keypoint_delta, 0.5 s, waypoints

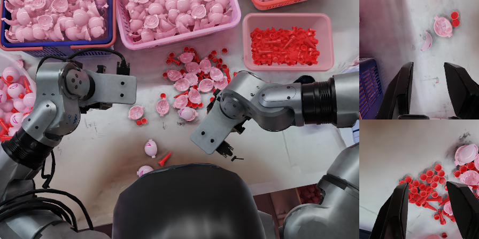R 84 629 101, -9 99 -9, -75 0 66, 38. L -143 619 153, 23 97 11, -6 13 -99, 33. Camera 725, 0 99 16, 100 0 0

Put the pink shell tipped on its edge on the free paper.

R499500500499500503505500497 L535526530442500474463515462
